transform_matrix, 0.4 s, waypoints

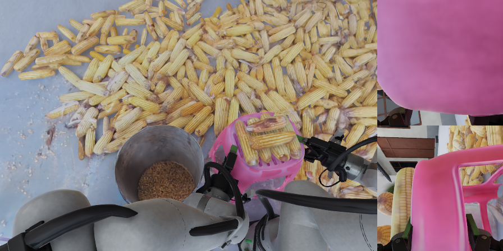R 297 -502 296, 66 75 -7, 0 -9 -100, 65. L 301 -260 299, 83 -55 -8, -1 14 -99, 67. Camera -15 -39 1099, 49 -9 -86, -19 -98 0
right matrix: 0.751 -0.002 0.661 0.297 -0.658 -0.094 0.747 -0.502 0.061 -0.996 -0.072 0.296; gripper: 0.065
left matrix: -0.560 -0.005 0.829 0.301 -0.821 0.141 -0.554 -0.260 -0.114 -0.990 -0.083 0.299; gripper: 0.067

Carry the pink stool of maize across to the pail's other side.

right matrix: 0.827 0.014 0.562 0.378 -0.558 -0.103 0.823 -0.500 0.069 -0.995 -0.077 0.417; gripper: 0.026
left matrix: -0.456 -0.019 0.890 0.353 -0.883 0.139 -0.449 -0.257 -0.116 -0.990 -0.080 0.420; gripper: 0.026
